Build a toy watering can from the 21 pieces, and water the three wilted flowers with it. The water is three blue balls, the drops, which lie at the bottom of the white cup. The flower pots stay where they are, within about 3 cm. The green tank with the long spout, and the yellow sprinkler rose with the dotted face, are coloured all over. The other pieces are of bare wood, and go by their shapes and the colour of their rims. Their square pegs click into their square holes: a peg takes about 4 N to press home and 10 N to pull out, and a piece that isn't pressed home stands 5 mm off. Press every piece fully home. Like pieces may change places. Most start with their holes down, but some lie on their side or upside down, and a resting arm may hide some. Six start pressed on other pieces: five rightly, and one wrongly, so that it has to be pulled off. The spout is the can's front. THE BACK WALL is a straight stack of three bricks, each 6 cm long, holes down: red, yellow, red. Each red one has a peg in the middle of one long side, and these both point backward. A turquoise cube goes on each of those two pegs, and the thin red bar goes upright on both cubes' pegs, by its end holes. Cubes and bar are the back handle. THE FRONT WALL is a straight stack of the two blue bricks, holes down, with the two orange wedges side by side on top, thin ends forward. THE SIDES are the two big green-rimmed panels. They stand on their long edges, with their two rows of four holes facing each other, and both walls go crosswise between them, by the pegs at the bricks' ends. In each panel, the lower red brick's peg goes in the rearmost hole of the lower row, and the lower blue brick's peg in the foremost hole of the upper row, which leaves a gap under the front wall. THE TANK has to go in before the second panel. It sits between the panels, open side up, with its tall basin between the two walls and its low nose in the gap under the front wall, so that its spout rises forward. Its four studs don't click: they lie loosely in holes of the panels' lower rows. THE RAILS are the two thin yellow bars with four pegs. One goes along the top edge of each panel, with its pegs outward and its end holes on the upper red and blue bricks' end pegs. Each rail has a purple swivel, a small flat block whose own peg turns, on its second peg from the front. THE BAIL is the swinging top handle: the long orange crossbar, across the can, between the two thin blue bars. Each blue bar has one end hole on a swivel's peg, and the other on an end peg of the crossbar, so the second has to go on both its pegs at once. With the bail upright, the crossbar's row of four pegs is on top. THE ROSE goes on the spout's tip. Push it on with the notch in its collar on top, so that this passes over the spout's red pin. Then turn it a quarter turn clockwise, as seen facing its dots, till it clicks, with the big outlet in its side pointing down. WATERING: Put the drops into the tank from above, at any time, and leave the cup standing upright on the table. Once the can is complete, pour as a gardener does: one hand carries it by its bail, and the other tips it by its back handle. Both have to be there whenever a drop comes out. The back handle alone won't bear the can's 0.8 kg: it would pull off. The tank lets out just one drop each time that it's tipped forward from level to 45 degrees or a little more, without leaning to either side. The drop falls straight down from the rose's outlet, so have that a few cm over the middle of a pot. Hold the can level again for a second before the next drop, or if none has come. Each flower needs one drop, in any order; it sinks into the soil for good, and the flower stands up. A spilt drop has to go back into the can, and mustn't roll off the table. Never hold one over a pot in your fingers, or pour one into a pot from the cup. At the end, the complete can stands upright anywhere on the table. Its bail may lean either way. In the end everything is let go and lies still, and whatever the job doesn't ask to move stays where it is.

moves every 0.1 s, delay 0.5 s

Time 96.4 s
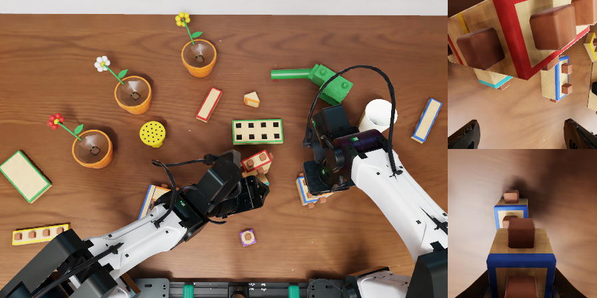C570 R553710300496600503598504517032 L520707296566569529571430503058

R498503497 L503499498
R498502498 L503499498
R498502498 L503499498
R498502498 L503499498
R499502498 L503499498
R499502498 L503499498
R499501499 L503499498
R499501499 L502500498
R499501499 L501500499
R499501499
hold
